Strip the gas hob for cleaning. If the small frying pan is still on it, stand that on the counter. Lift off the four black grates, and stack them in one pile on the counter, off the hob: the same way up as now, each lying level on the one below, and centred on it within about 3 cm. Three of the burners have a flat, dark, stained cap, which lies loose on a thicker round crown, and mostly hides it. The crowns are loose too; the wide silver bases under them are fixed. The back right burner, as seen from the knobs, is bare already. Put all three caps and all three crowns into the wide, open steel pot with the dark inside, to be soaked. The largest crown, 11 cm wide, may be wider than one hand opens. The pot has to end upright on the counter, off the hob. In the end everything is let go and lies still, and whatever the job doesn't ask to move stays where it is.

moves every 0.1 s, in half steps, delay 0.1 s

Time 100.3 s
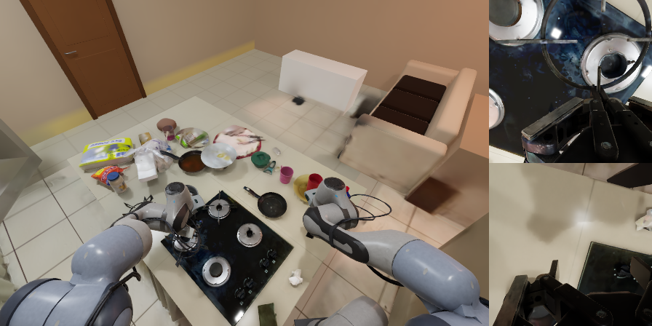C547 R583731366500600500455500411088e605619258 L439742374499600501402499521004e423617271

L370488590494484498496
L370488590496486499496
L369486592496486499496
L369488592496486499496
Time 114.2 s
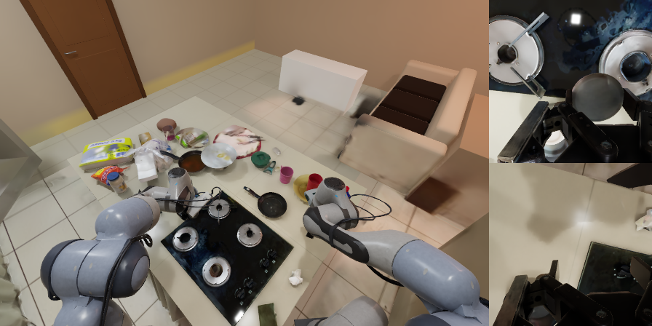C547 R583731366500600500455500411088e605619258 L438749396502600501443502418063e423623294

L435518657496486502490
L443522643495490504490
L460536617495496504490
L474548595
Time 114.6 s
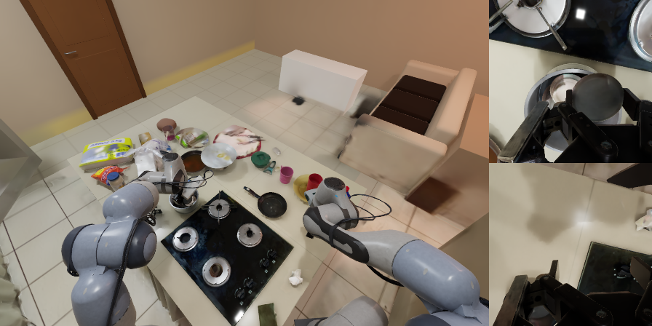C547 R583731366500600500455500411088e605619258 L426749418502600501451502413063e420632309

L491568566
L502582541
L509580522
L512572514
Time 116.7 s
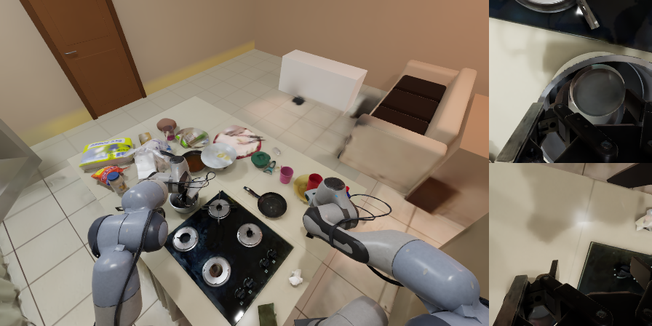C547 R583731366500600500455500411088e605619258 L425768430501600500451500413071e420647324

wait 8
L496486499
L492476501
L482454504
L472434507
L468410496
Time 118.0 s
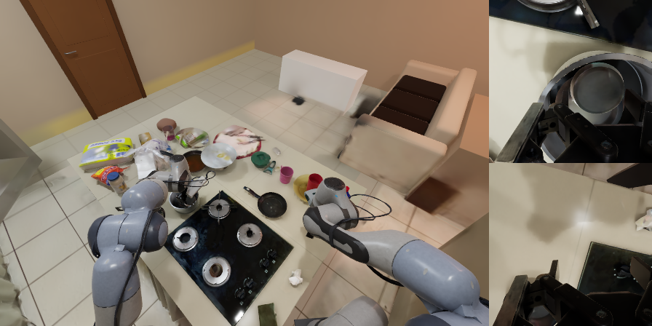C547 R583731366500600500455500411088e605619258 L424766431500600499452499412071e420647324

L464392485501504498500
L492408444501508498514
L517432408500510497514
L550468363500514497514
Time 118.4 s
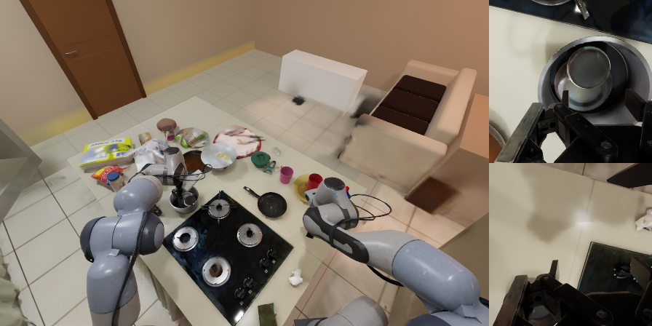C547 R583731366500600500455500411088e605619258 L421753430499600500452499412077e419642319

L573494332500518497500
L584506321502520497500
L586510315502522497500
L583508315504522498500
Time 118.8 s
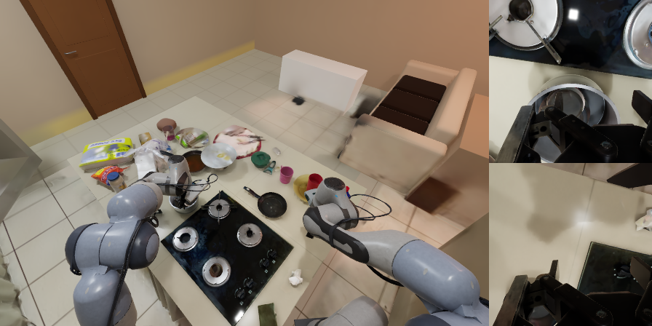C547 R583731366500600500455500411088e605619258 L432752411500600497446498416085e422631308

L579506317505520496500
L578504319505520496500
L577504320505518496500
L577504323505516496500
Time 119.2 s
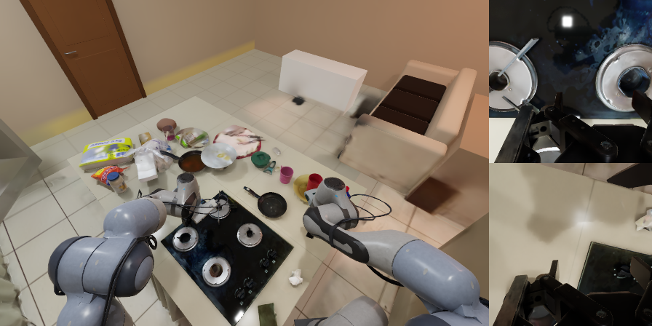C547 R583731366500600500455500411088e605619258 L444755390499600497437497422085e425624295

L579504327506516495500
L578504329506514495500
L577504330506514495500
L567502343505510496500
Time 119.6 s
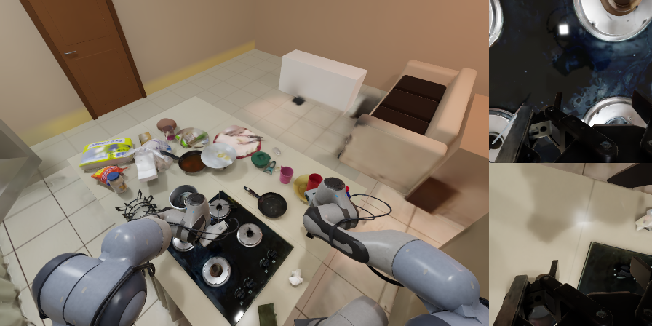C547 R583731366500600500455500411088e605619258 L457758366499600497429497429085e427619281

L561500355505508496500
L546498382508504496500
L536498402508502496500
L520496430508500496500
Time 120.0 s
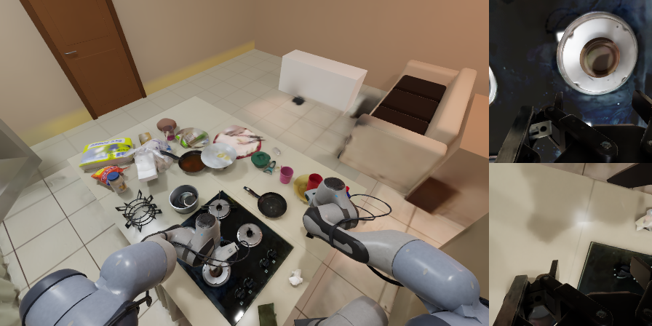C547 R583731366500600500455500411088e605619258 L470760343499600496424497435085e429617268

L510494453506500495500
L502492474506498495500
L498492486506496495500
L494492491505496496500
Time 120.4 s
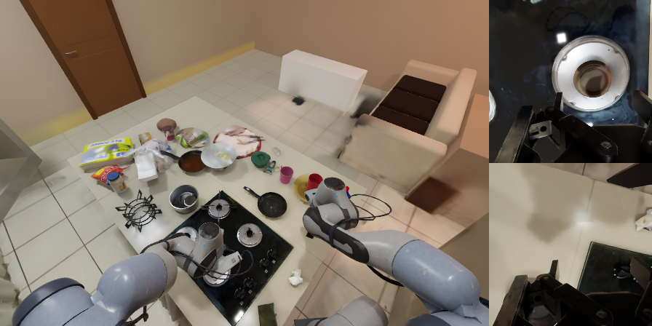C547 R583731366500600500455500411088e605619258 L473760336499600497423497436085e429616263

L496492492504496495500
L496492492504496495500
L496492492504496495500
L495494494505498496500
L494494495
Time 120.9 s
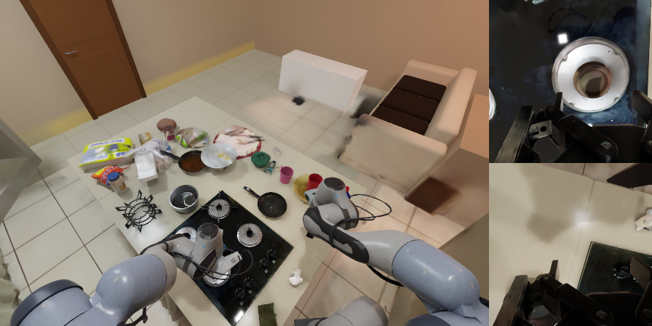C547 R583731366500600500455500411088e605619258 L473760335500600498425498434085e429616262

L495496496
hold
hold
hold
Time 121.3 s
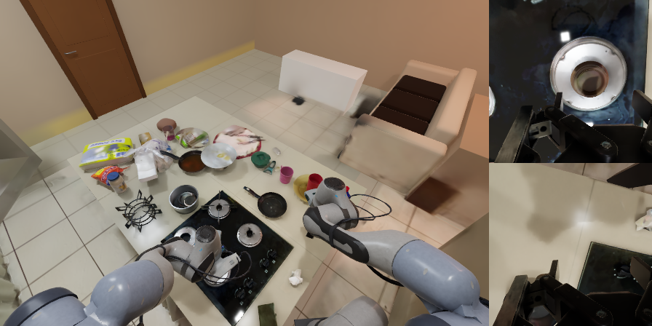C547 R583731366500600500455500411088e605619258 L472759335500600500425500434085e428616259

L503502502
L503504502
L503504502
L503504502
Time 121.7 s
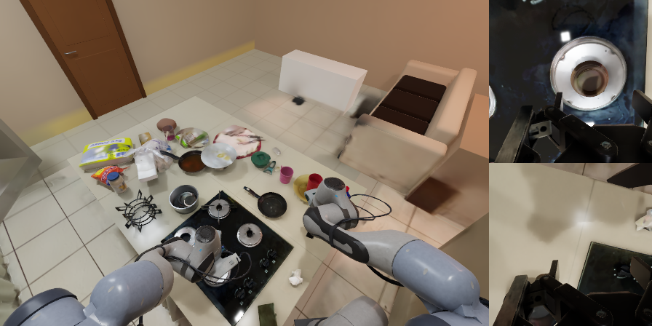C547 R583731366500600500455500411088e605619258 L472759335501600500424500435085e428616259

L503504502
L503504502
L503504502
L503516502
L503530502
L502556501
L499578502
L494578501
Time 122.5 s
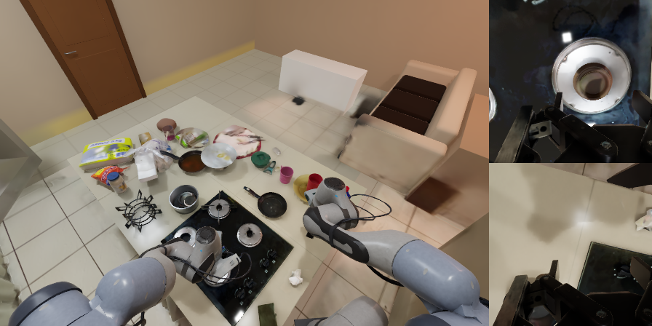C547 R583731366500600500455500411088e605619258 L473762335502600500424502435085e429616263

L493572500
L494554501
L496538502
L496526505
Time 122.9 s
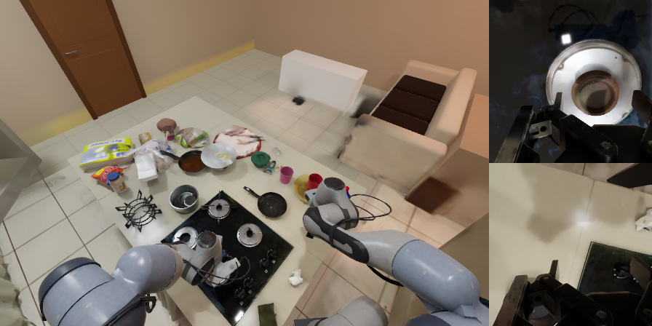C547 R583731366500600500455500411088e605619258 L472772334502600499423501436085e432618274

L498518506
L497512508
L497508508
L497504508
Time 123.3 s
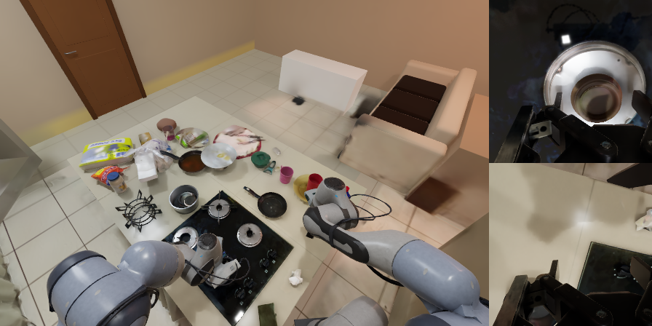C547 R583731366500600500455500411088e605619258 L472775334502600499423501436085e432619278

L497502508
L497502508
L495502506
L496502505500498503464
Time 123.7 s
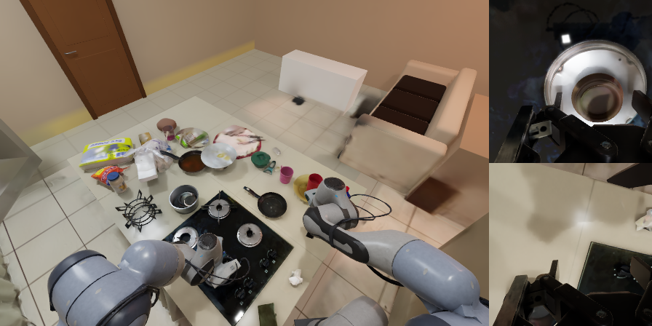C547 R583731366500600500455500411088e605619258 L472775334501600499424501435085e432619278

L499502502499498502464
L500502500500500500464
L501502498500500500480
L501500498500500500485
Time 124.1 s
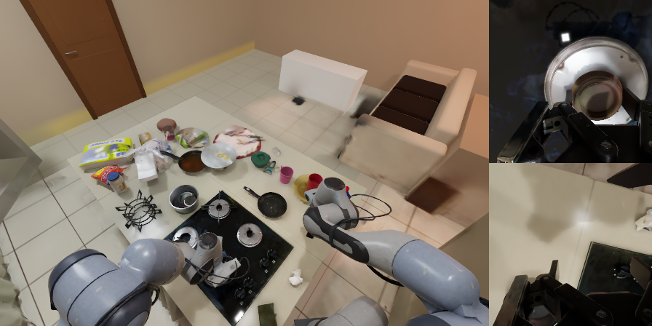C547 R583731366500600500455500411088e605619258 L472775335501600499424500435063e432619279

L501500498500500500485
L500500497500500500485
L500500497
L498500499
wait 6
L498490499
L498478499
L499442502
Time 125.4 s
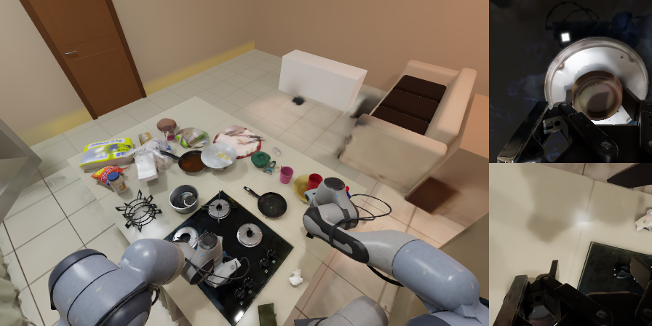C547 R583731366500600500455500411088e605619258 L472775335501600500424500435063e432619278

L496408505
L476384539502500501490
L457370570504498501490
L434394608504494498490
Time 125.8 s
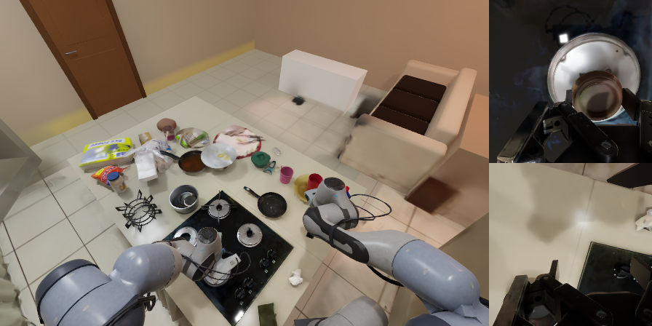C547 R583731366500600500455500411088e605619258 L471767337500600498426499433063e431617272

L417424635502490497490
L409454649500488497490
L407474658497488498490
L412484661496488499490
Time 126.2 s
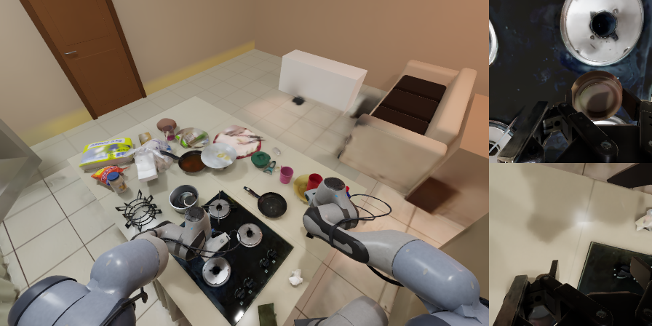C547 R583731366500600500455500411088e605619258 L458755356500600502431501427063e427617269

L416490667494486498490
L418490671494486498490
L418490671496486499490
L415488671496488499490
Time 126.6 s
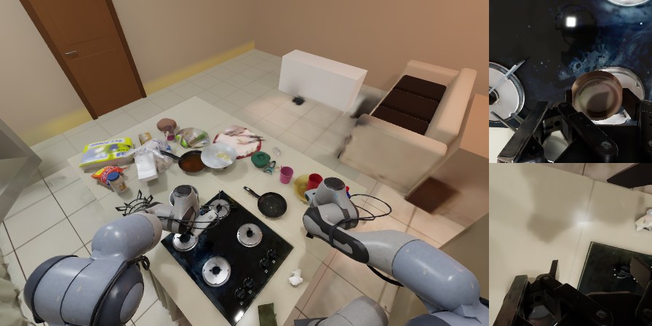C547 R583731366500600500455500411088e605619258 L444753379501600501440501420063e425620283

L415486671496488499490
L414488673496490499490
L412490674497492500490
L415496671497494500490
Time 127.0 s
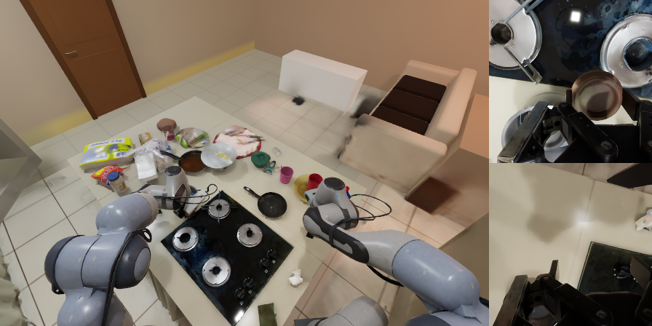C547 R583731366500600500455500411088e605619258 L432751400501600501447501415063e421625298

L417498668497496500490
L427508651
L437514635
L455534606
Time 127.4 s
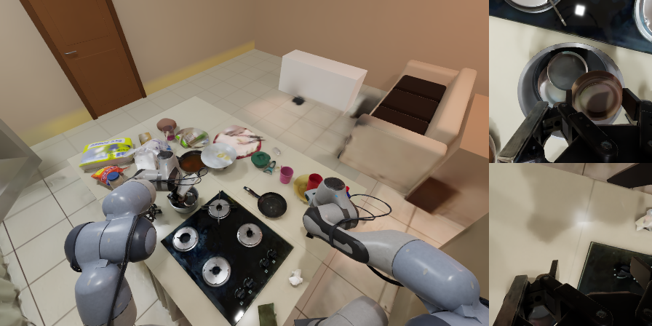C547 R583731366500600500455500411088e605619258 L417752425501600501453501412063e417637315

L467552585497506500490
L483562557497506500490
L493564540497508500490
L498554526499508502490
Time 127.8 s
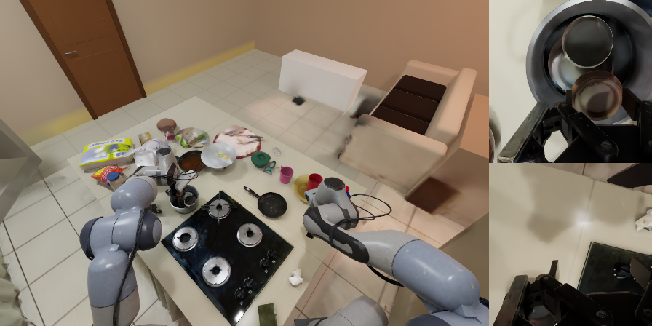C547 R583731366500600500455500411088e605619258 L411761435501600499455500411063e415648325

L500542523502510501490
L500528520502510501490
L501520518503510502490
L502506517503508502490
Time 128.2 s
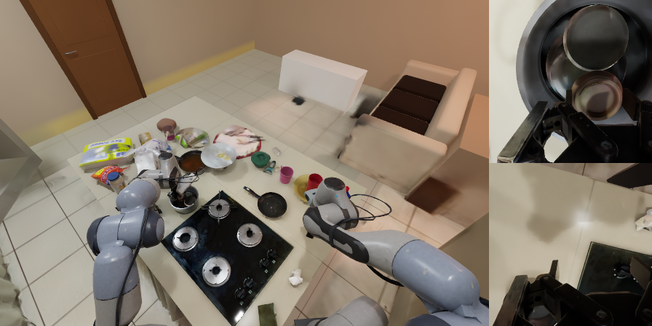C547 R583731366500600500455500411088e605619258 L410769437502600498455499411063e414654329

L504498515503508502490
L505492514502510501490
L506492512502510501490
L506494512502510501490
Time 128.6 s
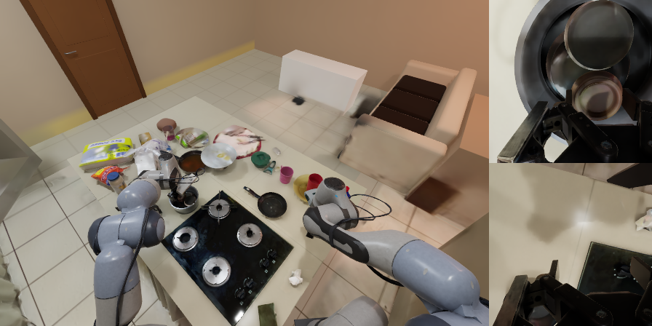C547 R583731366500600500455500411088e605619258 L410771437502600499454500411063e414655329

L506494509502506501490
L505496506502504501514
L505498504500502500509
L502498501500502500509
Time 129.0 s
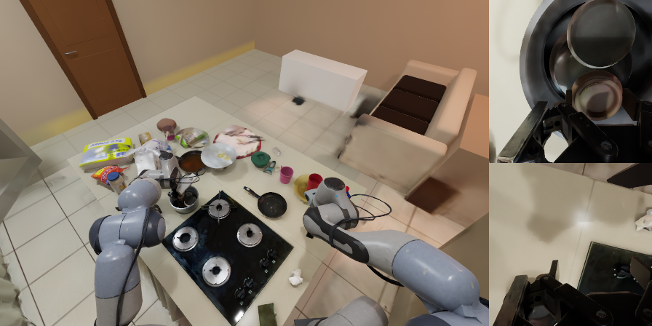C547 R583731366500600500455500411088e605619258 L410770438501600500452500413067e415655330

hold
hold
hold
hold
